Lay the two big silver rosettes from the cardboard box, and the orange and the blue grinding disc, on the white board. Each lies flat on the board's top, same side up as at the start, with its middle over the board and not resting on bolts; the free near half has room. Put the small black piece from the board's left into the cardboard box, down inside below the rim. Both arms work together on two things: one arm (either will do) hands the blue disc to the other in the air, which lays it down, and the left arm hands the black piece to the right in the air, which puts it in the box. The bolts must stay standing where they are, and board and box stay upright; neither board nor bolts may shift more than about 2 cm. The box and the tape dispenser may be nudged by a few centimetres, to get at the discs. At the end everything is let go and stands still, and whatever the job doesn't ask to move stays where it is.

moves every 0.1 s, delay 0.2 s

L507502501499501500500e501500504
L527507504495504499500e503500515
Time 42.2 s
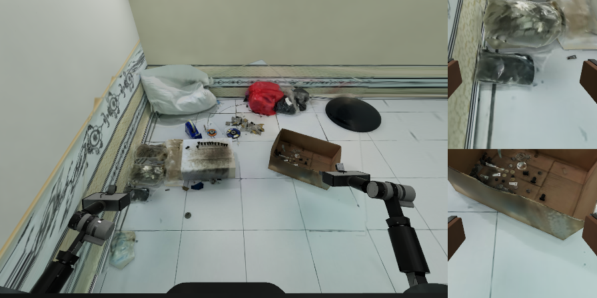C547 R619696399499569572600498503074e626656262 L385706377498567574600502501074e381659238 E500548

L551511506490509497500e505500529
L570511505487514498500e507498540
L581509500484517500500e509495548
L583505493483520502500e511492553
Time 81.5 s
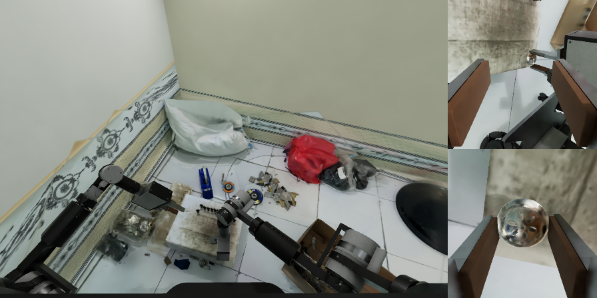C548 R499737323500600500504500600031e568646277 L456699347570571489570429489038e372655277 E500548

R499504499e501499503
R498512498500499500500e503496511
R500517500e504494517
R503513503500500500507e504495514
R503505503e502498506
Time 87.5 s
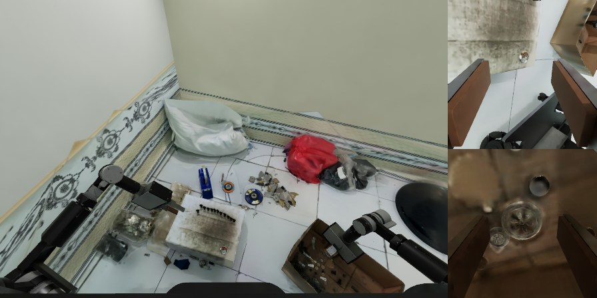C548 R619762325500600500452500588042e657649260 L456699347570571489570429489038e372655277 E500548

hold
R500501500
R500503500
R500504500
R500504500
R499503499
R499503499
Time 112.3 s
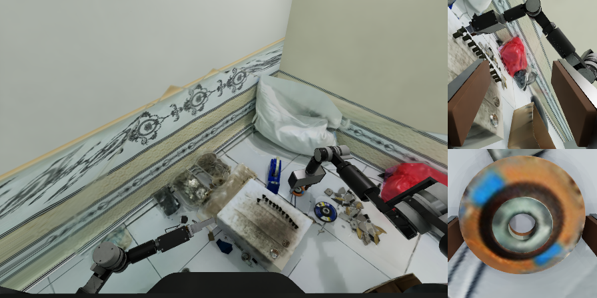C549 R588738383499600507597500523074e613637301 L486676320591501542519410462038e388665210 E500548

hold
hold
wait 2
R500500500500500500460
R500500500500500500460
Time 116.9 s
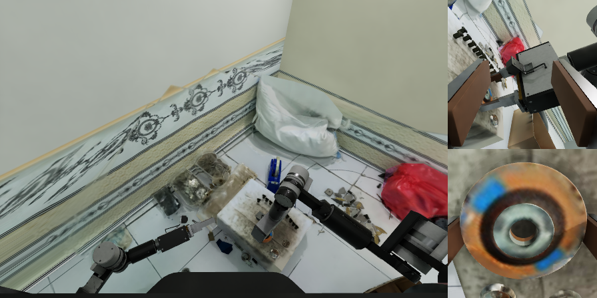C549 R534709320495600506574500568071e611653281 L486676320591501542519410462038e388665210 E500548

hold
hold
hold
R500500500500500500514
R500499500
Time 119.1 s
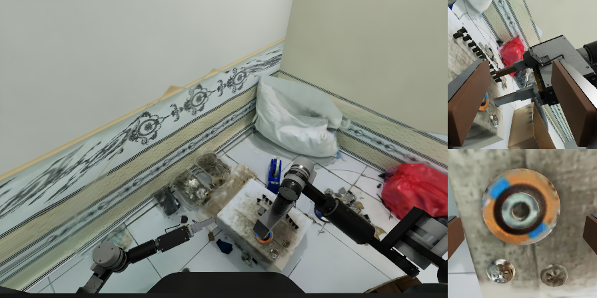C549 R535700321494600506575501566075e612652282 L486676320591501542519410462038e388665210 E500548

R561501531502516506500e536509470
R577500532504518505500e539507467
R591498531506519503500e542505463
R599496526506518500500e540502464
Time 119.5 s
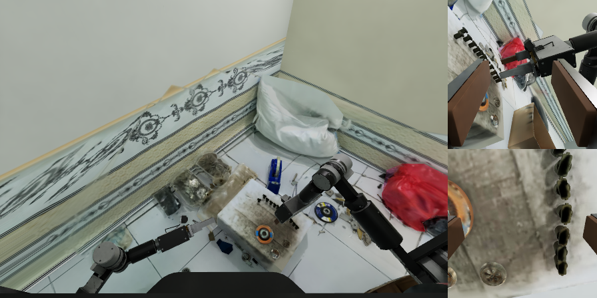C549 R558700334486598511587507549075e625655271 L486676320591501542519410462038e388665210 E500548

R598494520506517499500e537498466
R589492513506514497500e532496470
R570491507505510497500e524496477
R542494502503506498500e515497486
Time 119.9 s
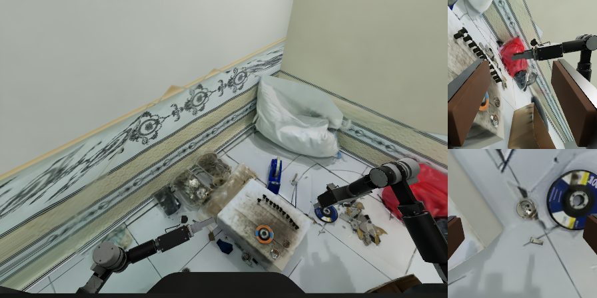C549 R599698344490596524597503525075e641656257 L486676320591501542519410462038e388665210 E500548

R515498500e506499494
R503500500
hold
hold
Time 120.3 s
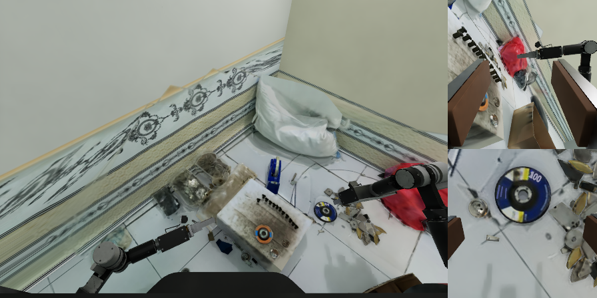C549 R614695346495596529599500517075e646655252 L486676320591501542519410462038e388665210 E500548

hold
R501507502499502500500e495502501
R503527506494508501500e484505506
R502549505489514501500e471508512
R496562500486516500500e463509515
R490565491484514500500e461507515
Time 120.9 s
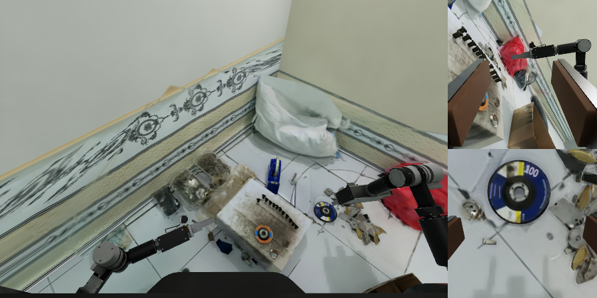C549 R616705347497597523600501508075e641656254 L486676320591501542519410462038e388665210 E500548

R486555486486510500500e466505513
R488533488491505500500e478503508
R494511495497502500500e491501503
R498502500
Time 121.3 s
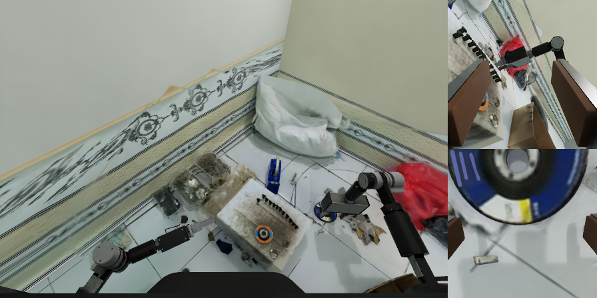C549 R612729343500600502599500490075e628659259 L486676320591501542519410462038e388665210 E500548

hold
hold
hold
R500503500
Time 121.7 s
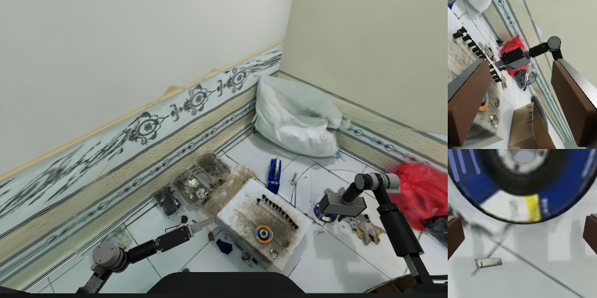C549 R611731343500600501599500488075e626660259 L486676320591501542519410462038e388665210 E500548

R500505500
R500505499
R500505499
R500505499
R500505499
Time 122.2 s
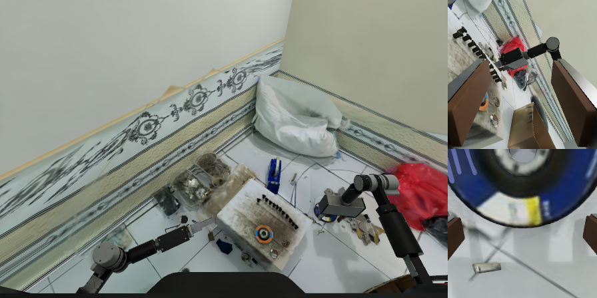C549 R611733343500600501599500488075e625660259 L486676320591501542519410462038e388665210 E500548

R500504500
R500503500
R500503500
R500503500
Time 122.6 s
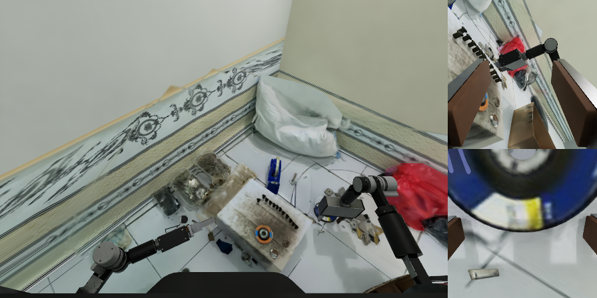C549 R611735342500600501599500488075e625660259 L486676320591501542519410462038e388665210 E500548

R500502501
R500502501
hold
R500501501
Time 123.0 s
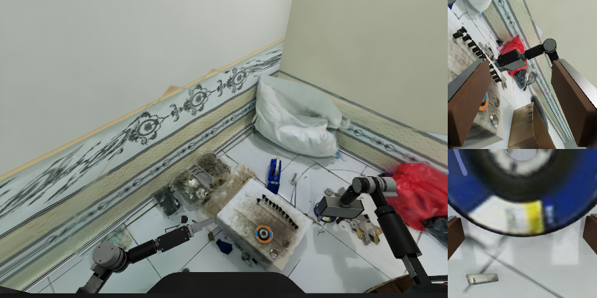C549 R611736343500600501599500488075e625660259 L486676320591501542519410462038e388665210 E500548

R500501502
R500501502
R500501502
R500501502
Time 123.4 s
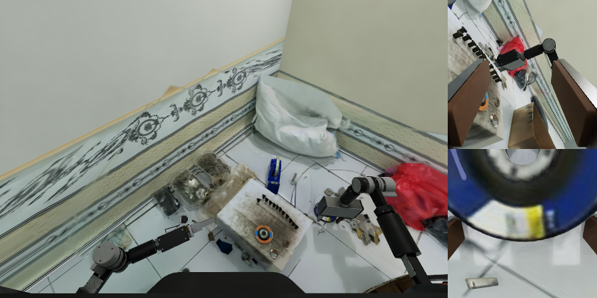C549 R611737343500600501599500488075e625660260 L486676320591501542519410462038e388665210 E500548

R500501503
R500501503
R500500502
R500500502
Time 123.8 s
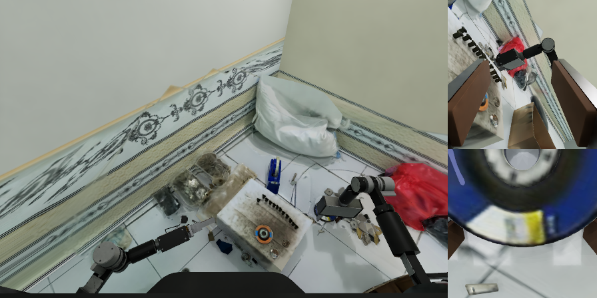C549 R611738344500600500599500488075e624660261 L486676320591501542519410462038e388665210 E500548

hold
hold
hold
hold
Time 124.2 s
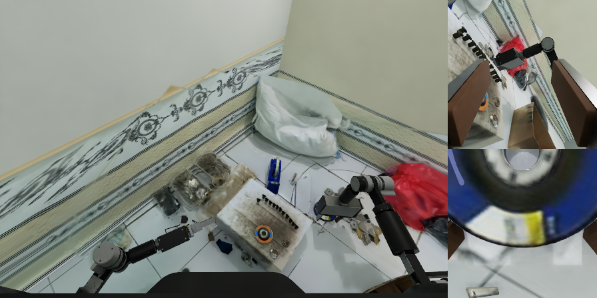C549 R611738345500600500599500488075e624659261 L486676320591501542519410462038e388665210 E500548

R500500500500499500485
R500500500500499500485
R500500500500500500494
hold
hold
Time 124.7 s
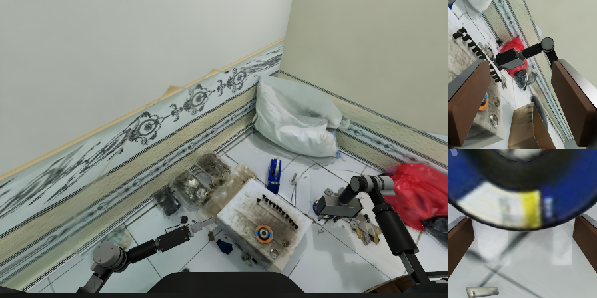C549 R611738345500600501599500489062e624659261 L486676320591501542519410462038e388665210 E500548

hold
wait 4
R500500500500500500513
R500500500500500500513
hold
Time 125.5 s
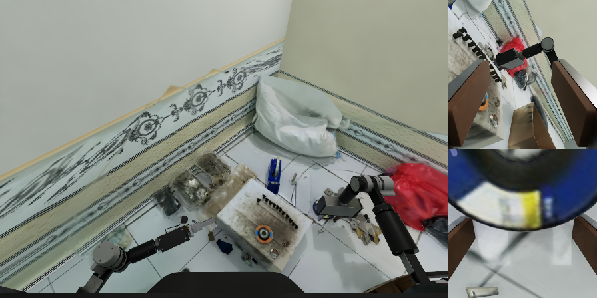C549 R611738345500600501599500489066e624659261 L486676320591501542519410462038e388665210 E500548

hold
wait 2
R501500501500499500500
R501500501500498500500
R501499502500497500500
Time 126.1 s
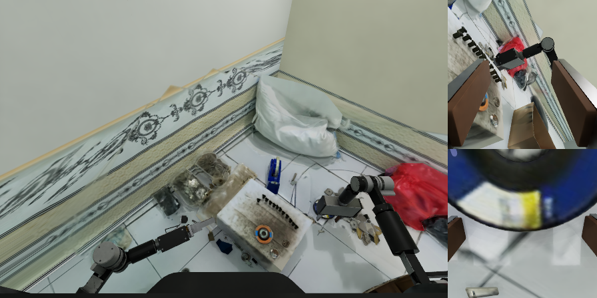C549 R611738345500600501599500489074e624659261 L486676320591501542519410462038e388665210 E500548

R502499502500497500500
R502500502500497500500
R501500502
R500500503
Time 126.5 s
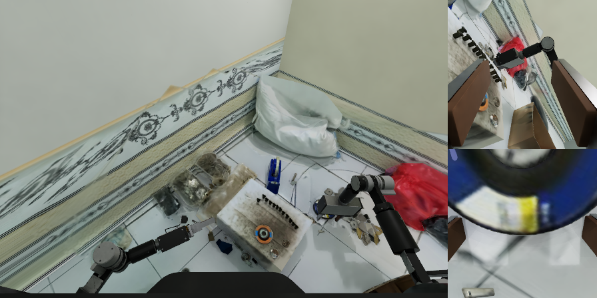C549 R612738345500600500600500492074e625659262 L486676320591501542519410462038e388665210 E500548

R500500503
R501500503
R501500503
hold
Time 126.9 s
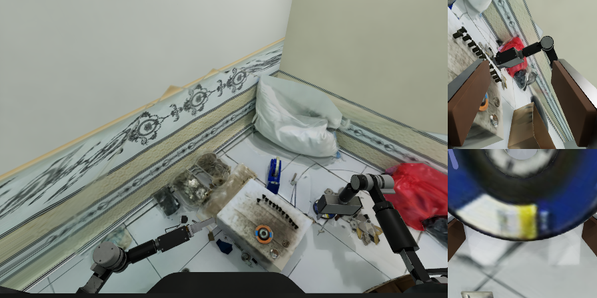C549 R612738346500600500600500493074e625659263 L486676320591501542519410462038e388665210 E500548

hold
hold
hold
hold
R500500500500500500486
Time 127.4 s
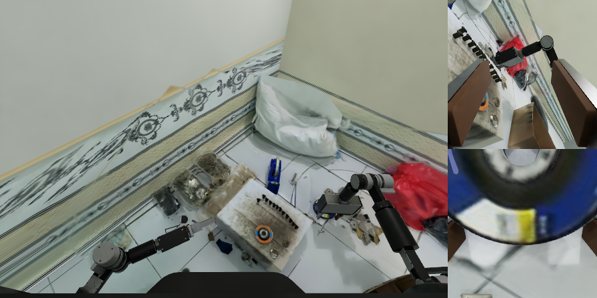C549 R612738347500600500600500493074e625658263 L486676320591501542519410462038e388665210 E500548

R500500500500500500486
R500500500500500500495
hold
hold
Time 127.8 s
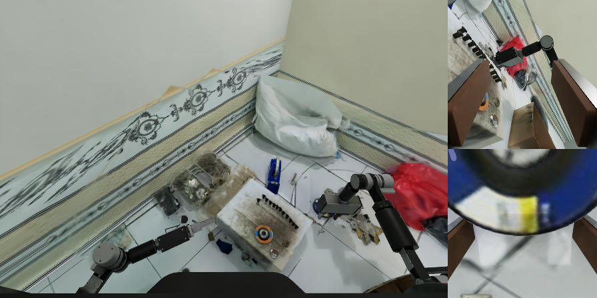C549 R612738347500600500600500494062e625658263 L486676320591501542519410462038e388665210 E500548

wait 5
R500500500500500500513
R500500500500500500513
hold
hold
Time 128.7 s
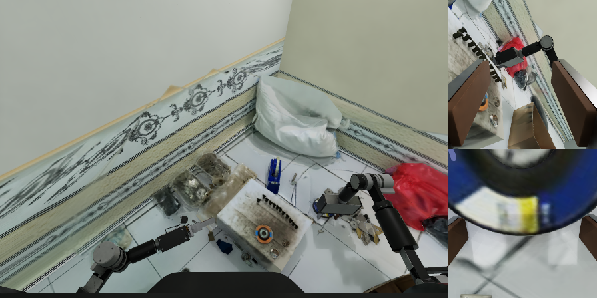C549 R612738347500600501600500494072e625658263 L486676320591501542519410462038e388665210 E500548

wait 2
R499500500500502500500
R498499501500504500500
R498499502500504500500
R498500502500505500500
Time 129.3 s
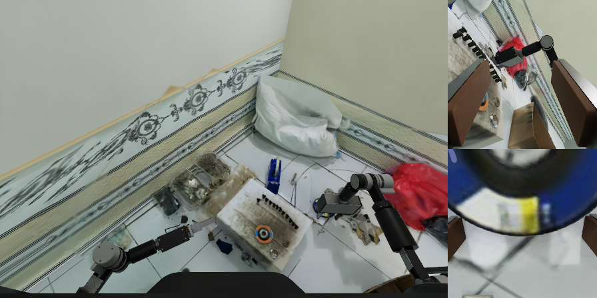C549 R612738347500600501600500492074e624658264 L486676320591501542519410462038e388665210 E500548

R498500502500505500500
R498500502500504500500
R499500501500503500500
R500500502
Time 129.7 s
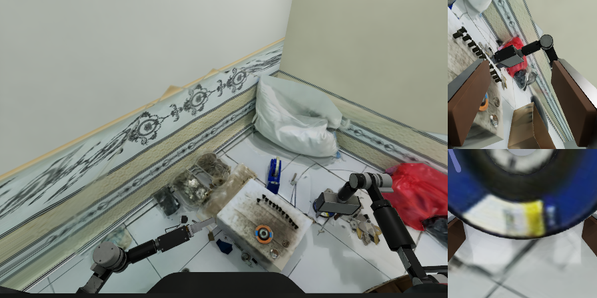C549 R611738348500600500599500485074e623658264 L486676320591501542519410462038e388665210 E500548

R500500502
R500499502
R500499503
R500500503
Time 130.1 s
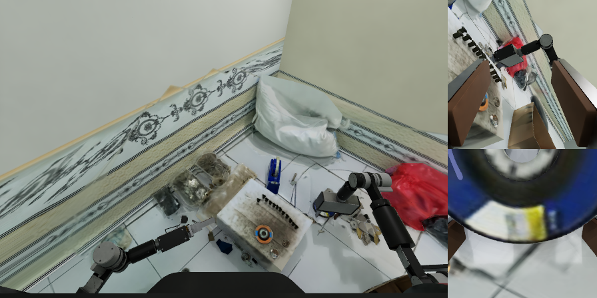C549 R611738348500600500599500484074e623658265 L486676320591501542519410462038e388665210 E500548

hold
hold
hold
hold
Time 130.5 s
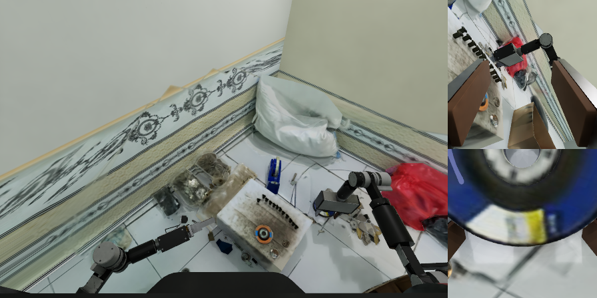C549 R611738349500600500599500484074e623658266 L486676320591501542519410462038e388665210 E500548

hold
R500500500500500500486
R500500500500500500486
R500499500500500500494
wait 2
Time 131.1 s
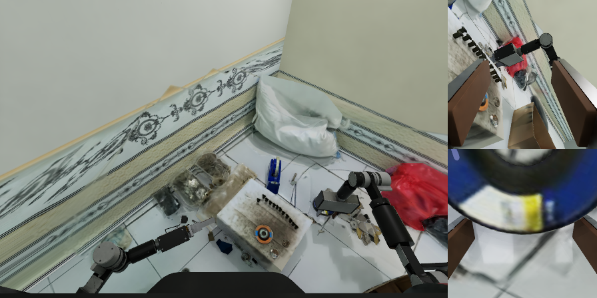C549 R611738349500600500599500484062e623658266 L486676320591501542519410462038e388665210 E500548

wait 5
R503498501500493500513
R506495501500486500513
R507495501500485500500
R507497501500484500500
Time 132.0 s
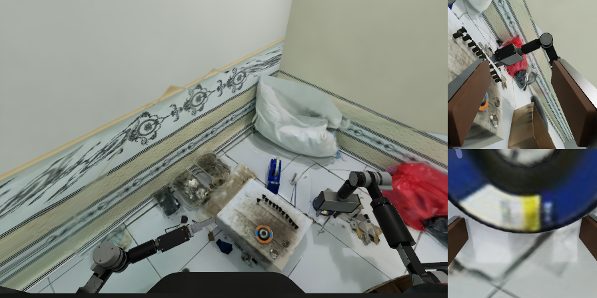C549 R612737349500600500600500492072e624658266 L486676320591501542519410462038e388665210 E500548

R508498501500484499500
R508498502500485499500
R506499502500485500500
R506500502500486500500
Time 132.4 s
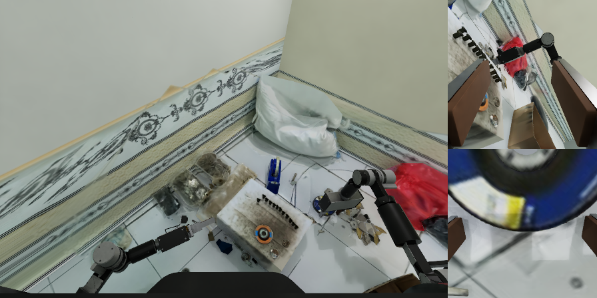C549 R615736350500600500599500516074e628656267 L486676320591501542519410462038e388665210 E500548

R505500501500491500500
R504500501500492500500
R504501502500490500500
R504501502500490500500
